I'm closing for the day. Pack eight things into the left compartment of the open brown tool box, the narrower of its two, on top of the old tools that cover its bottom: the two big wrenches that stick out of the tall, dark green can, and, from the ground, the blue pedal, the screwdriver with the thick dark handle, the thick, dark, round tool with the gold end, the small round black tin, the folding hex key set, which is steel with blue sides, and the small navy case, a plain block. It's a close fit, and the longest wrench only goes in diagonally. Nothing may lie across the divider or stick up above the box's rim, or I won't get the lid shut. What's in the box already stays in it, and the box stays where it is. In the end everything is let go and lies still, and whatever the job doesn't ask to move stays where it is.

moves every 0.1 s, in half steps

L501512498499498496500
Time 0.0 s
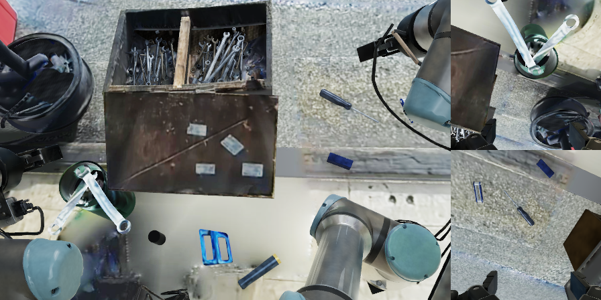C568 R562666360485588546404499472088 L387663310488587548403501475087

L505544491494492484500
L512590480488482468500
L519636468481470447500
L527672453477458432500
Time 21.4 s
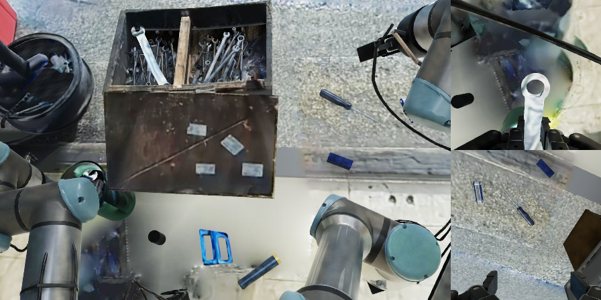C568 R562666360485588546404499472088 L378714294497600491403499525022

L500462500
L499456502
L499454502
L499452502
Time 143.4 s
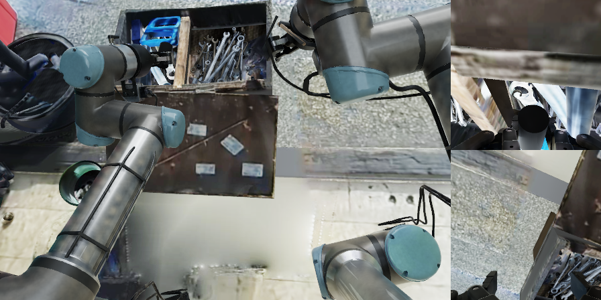C568 R519666362490594532404500471088 L438697389525577559403519516034

L500504500500500500508
L500504500498500499508
hold
L501492498
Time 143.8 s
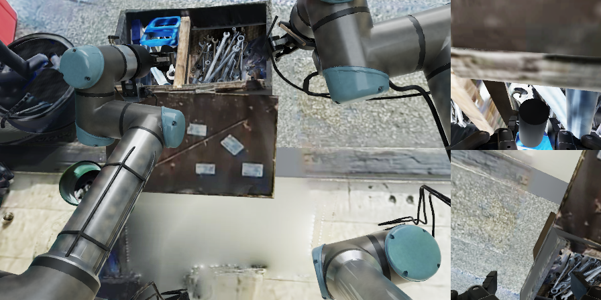C568 R519666362490594532404500471088 L438698389525577558403519516042

L501480498
L501468498
L501456498
L501450498
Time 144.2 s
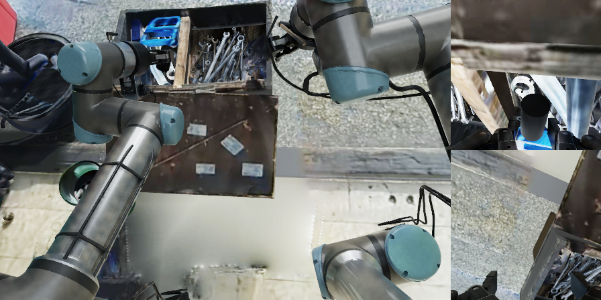C568 R519666362490594532404500471088 L438695389525578558403519515042

L500448500
L500448500502500501511
L501448498502500501511
L499448498502500501540
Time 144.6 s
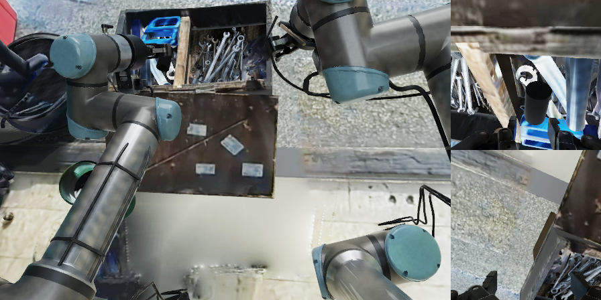C568 R519666362490594532404500471088 L438689389525577558403519516044

L499448498500500500540
L501460498500500500540
L501472498500500500534
L501482498500500500527
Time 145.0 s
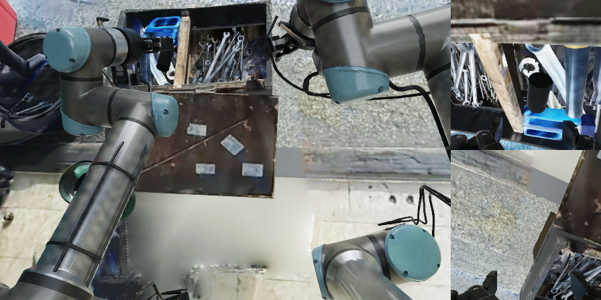C568 R519666362490594532404500471088 L438684389525577558403519515079

L501490498500500500513
L501494498
L501496498
L501496498
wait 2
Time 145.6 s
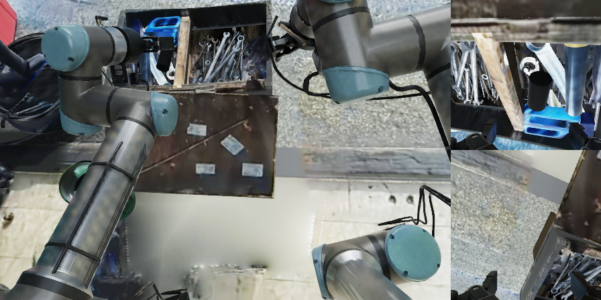C568 R519666362490594532404500471088 L438683389525577558403519515087

hold
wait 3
L488498497499498502500
L454490479495494505500
L407480454489488510500
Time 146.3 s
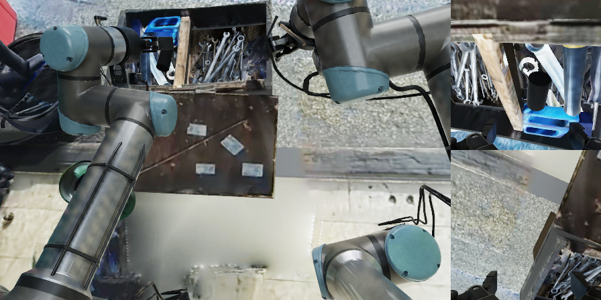C568 R519666362490594532404500471088 L437683388524578558403519515087

L352468419484480512500
L305456379477472517500
L274448338472468519500
L317458364477474515500
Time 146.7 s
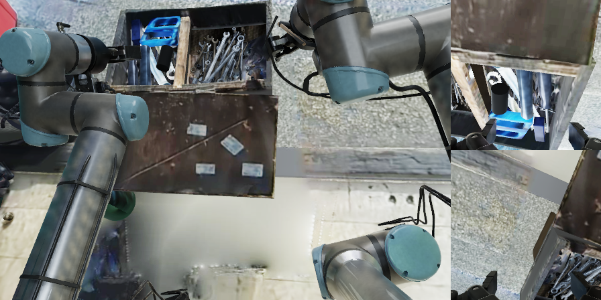C568 R519666362490594532404500471088 L416678375513584553401513503087

L312458336475472516500
L316458314473470516500
L357468348478476513500
L360466328476476512500
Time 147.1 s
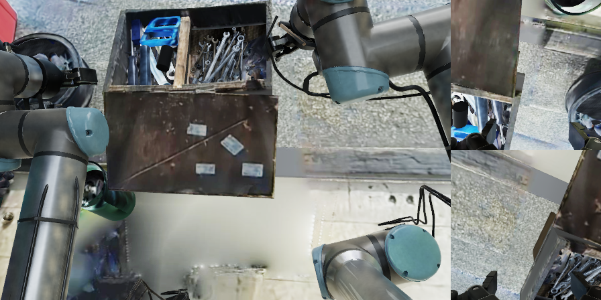C568 R519666362490594532404500471088 L395673356502589545401507491087

L374470323475476510500
L385472326477478510500
L410478356480482507500
L440486399486488505500
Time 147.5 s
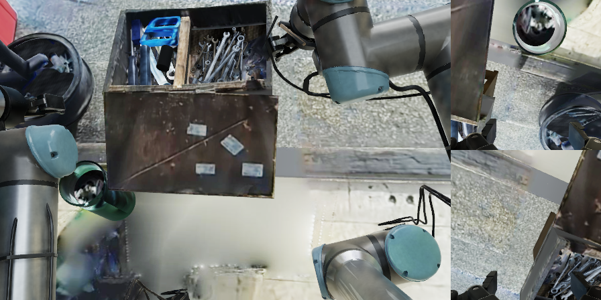C568 R519666362490594532404500471088 L381669336495593536402501482087

L465492439491492504500
L482496468
L490498485
L494500492
